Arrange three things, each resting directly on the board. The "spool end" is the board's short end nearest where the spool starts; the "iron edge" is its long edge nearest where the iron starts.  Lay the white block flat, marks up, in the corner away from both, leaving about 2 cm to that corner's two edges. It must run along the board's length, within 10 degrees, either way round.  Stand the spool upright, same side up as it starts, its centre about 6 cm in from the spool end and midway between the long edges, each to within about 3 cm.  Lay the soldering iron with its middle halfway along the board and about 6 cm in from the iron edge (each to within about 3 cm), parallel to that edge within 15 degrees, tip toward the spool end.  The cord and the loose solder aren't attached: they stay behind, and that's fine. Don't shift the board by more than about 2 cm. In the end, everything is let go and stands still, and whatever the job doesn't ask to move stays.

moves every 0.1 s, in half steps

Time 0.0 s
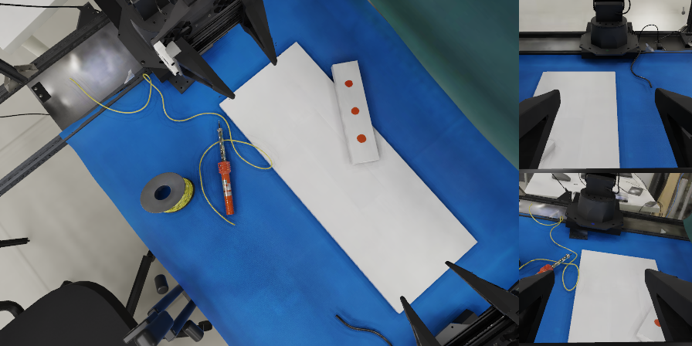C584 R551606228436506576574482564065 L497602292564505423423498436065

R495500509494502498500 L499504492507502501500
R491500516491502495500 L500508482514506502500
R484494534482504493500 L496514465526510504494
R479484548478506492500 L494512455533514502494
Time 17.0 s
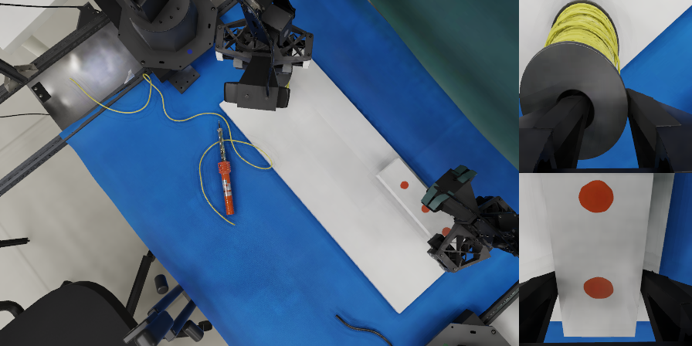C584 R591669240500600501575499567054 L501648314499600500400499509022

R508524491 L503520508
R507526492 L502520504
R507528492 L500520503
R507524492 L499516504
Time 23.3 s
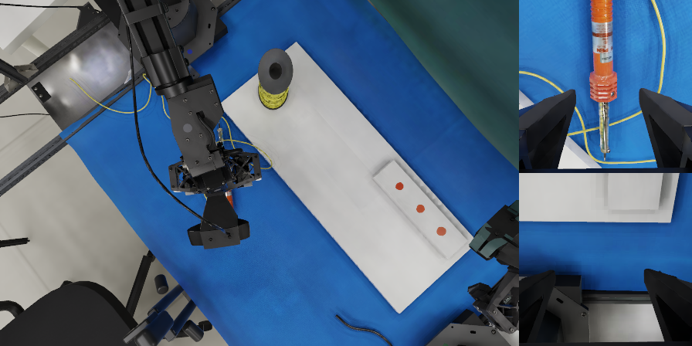C584 R594643224501600498575501566064 L481662266498600500401498485043

L499512502
L500506503
hold
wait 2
L505516497
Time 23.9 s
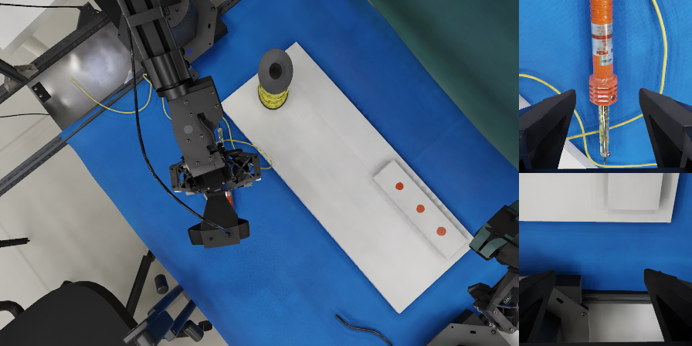C584 R594643224501600498575501566064 L481663266498600500401498485043

L508534494
L510542495
L510540498
L507532501
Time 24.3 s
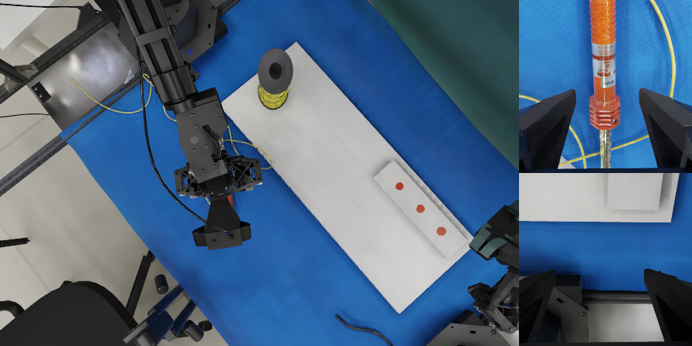C584 R594643224501600498575501566064 L481670264499600500401499486043

L506524500
L507520501
L506518502
L505518504
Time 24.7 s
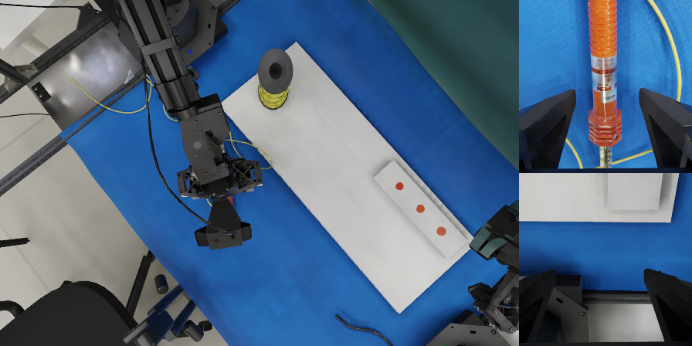C584 R594643224501600498575501566064 L481674264499600500401499486043

L505516504
L505518504
L505512504
L506508502500498500490
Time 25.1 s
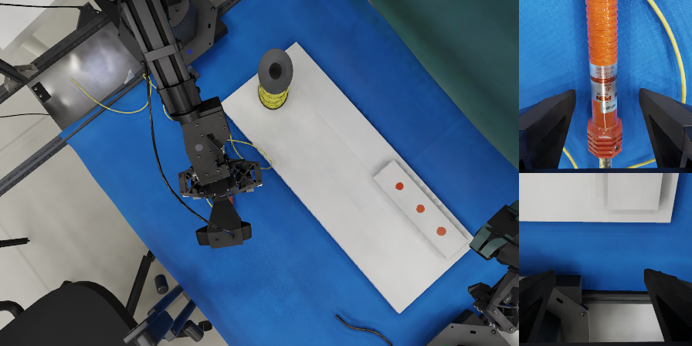C584 R594643225501600498575501566064 L481676264499600500401499486041

L506502502500498500490
L505502504500498500460
L506500502500500500465
L506500502500500500480
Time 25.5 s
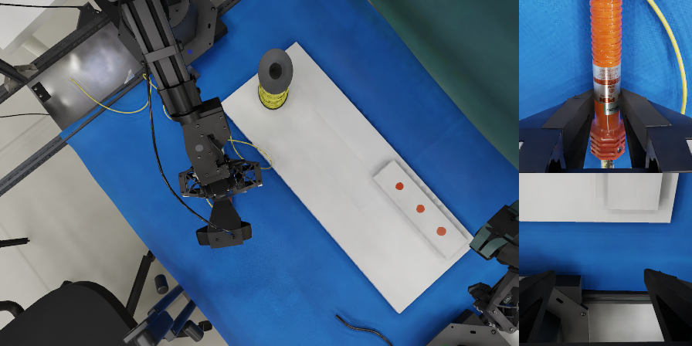C584 R594643225501600498575501566064 L481676264499600500401499486015

L506500502500498500485
L506498502500498500485
L505500504500500500485
L503500503
L506500502
L506500502
L504500501
L506500502
L506498502
L506500502
L506500502
L505500504
L505500504
L506500502
L506500502
L506500502
L506480502
L506460502
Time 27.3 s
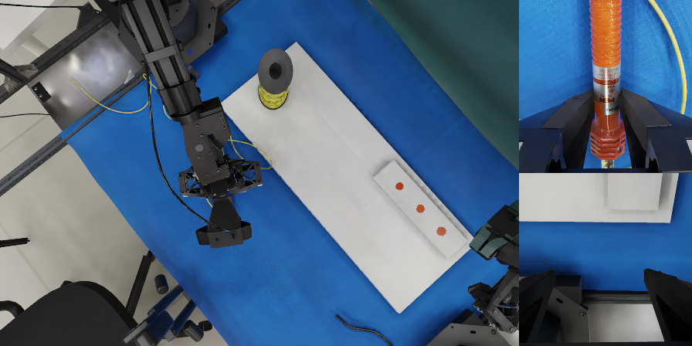C584 R594643225501600498575501566064 L481676265498600502401498486015

L514422496498492499490
L526388485496486499490
L551398481494482498490
L571420482494478498490
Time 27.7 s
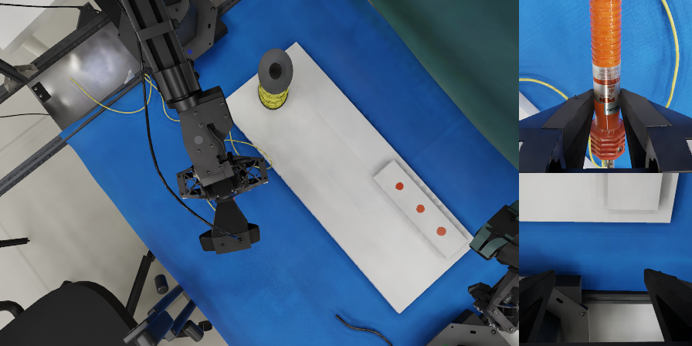C584 R594643225501600498575501566064 L485663264498600503402498479015

L580440484494478498490
L585456484494478498490
L590474485497478497490
L588484487498478499490
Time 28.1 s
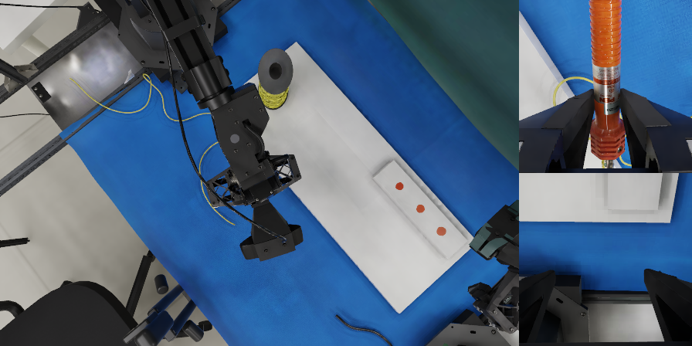C584 R594643225501600498575501566064 L496658262498600501405498469015

L591488486497478497490
L593488488496478499490
L593486488496480499490
L594486489497478497490
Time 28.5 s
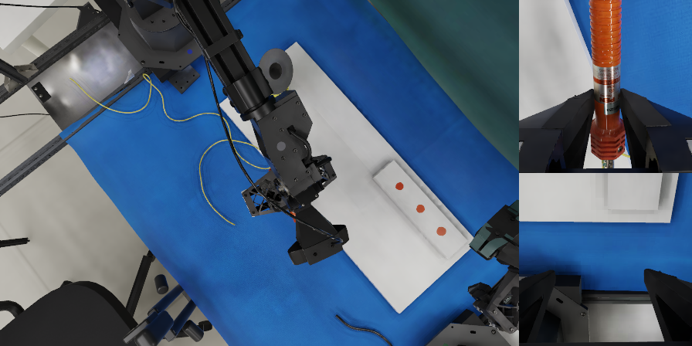C584 R594643225501600498575501566064 L512658260498600501410498457015

L596486488497478497490
L591486486497480497490
L593494488497478497490
L591502489497478497490
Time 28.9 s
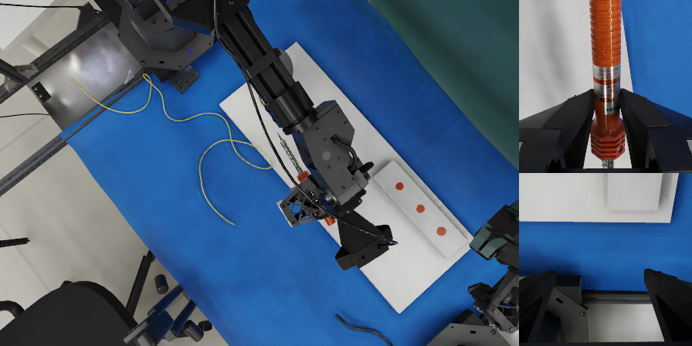C584 R594643225501600498575501566064 L527659258497600501416498446015

L589506490497478497490
L569516494495482496490
L548522497495486496490
L534522495495488496490
